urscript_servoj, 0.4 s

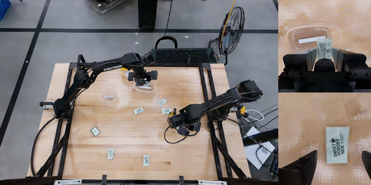R joints 18 87 45 -48 0 -53, -63 -243 36, 2 0 -100, 34 94 1, 56. L joints 26 136 121 -57 11 122, 195 -39 88, -6 -36 -93, -14 -92 37, 31. Camera -302 6 1020, 41 0 -91, 1 -100 0
servoj([0.3103, 1.5165, 0.7815, -0.8324, 0.0006, -0.9289]) # right
rq_move(78) # right
servoj([0.4549, 2.3737, 2.1114, -1.0025, 0.2000, 2.1337]) # left
rq_move(156) # left

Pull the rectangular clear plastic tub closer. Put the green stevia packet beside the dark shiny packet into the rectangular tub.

servoj([0.3074, 1.5249, 0.7703, -0.8126, -0.0055, -0.9395]) # right
rq_move(76) # right
servoj([0.4482, 2.4066, 2.0818, -0.9382, 0.1969, 2.1273]) # left
rq_move(168) # left
